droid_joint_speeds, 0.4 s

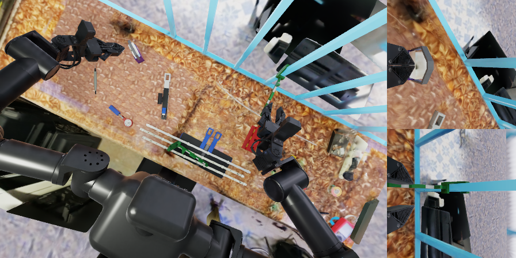R joints 33 -120 -27 -135 -126 -3 -46, 524 -213 238, 78 6 -62, 8 -100 0, 33. L joints -34 110 -55 -105 76 14 -31, 419 487 140, 55 -35 -76, -54 -84 0, 0. Camera 295 32 996, -1 -1 -100, 52 -86 0

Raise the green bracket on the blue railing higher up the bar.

[0.17, -0.09, -0.03, 0.03, 0.09, -0.18, -0.02, 0.69, 0.00, 0.00, 0.00, 0.00, 0.00, 0.00, 0.00, 1.00]
